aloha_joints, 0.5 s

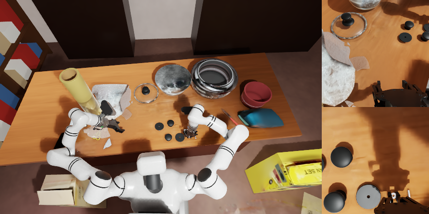R joints 57 69 -114 -97 -95 -103 239, 313 -210 15, 0 0 -100, 0 -100 0, 14. L joints -39 -65 79 97 90 105 -164, 359 221 102, 24 -35 -90, -82 -58 0, 61. Camera -109 -41 1102, 51 1 -86, -3 -100 -2
[-0.689, -1.135, 1.382, 1.688, 1.571, 1.825, -2.860, 0.99, 0.994, 1.201, -1.993, -1.695, -1.658, -1.791, 4.175, 0.22]

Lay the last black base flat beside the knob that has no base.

[-0.689, -1.135, 1.382, 1.688, 1.571, 1.825, -2.860, 0.99, 0.988, 1.206, -1.996, -1.697, -1.665, -1.786, 4.175, 0.39]
